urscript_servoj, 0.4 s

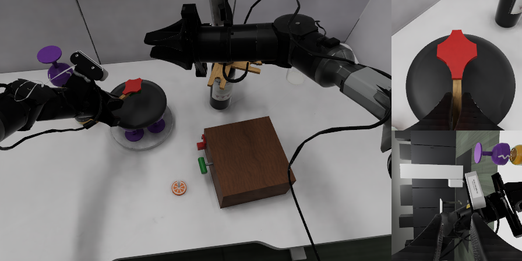R joints 20 109 -87 88 55 -15, 404 28 337, 25 96 -15, 2 -16 -99, 23. L joints -12 102 -64 -57 28 83, 431 140 154, 49 -48 -72, -72 -70 -2, 8. Camera 17 1 694, 51 -5 -86, -10 -99 0
servoj([0.3566, 1.9060, -1.5222, 1.5285, 0.9620, -0.2589]) # right
rq_move(194) # right
servoj([-0.2016, 1.7716, -1.1256, -0.9918, 0.4881, 1.4400]) # left
rq_move(235) # left

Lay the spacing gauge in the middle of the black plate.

rq_move(192) # right
servoj([-0.1719, 1.8130, -1.1247, -1.0237, 0.5398, 1.5259]) # left
rq_move(255) # left
